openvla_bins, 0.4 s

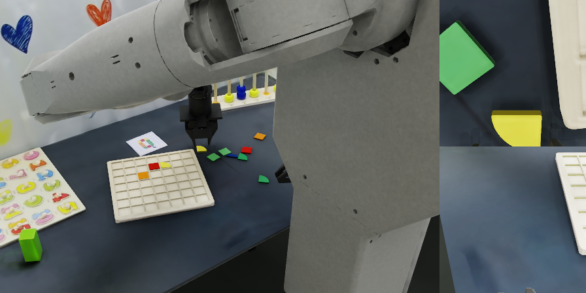R 127 60 1054, -91 42 -1, -26 -55 79, 10. L -46 -14 1317, 1 81 59, -100 7 -7, 33. Camera 779, 0 -81 -58

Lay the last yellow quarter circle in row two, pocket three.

128 128 128 128 128 128 30 127 126 132 127 128 128 93
